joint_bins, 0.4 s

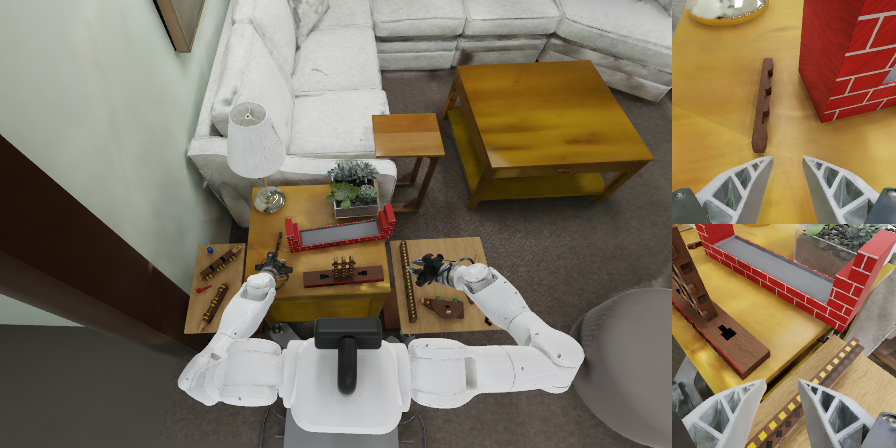R joints -69 -13 36 -93 51 3 28, 420 -271 150, 49 55 -68, 74 -67 -1, 31. L joints 92 -51 -66 -89 -47 26 15, 494 257 43, 70 -7 -71, -9 -100 1, 22. Camera -98 8 1389, 50 1 -87, 0 -100 -1

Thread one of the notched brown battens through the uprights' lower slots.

128 128 128 128 128 128 128 71 123 132 129 138 129 126 118 49
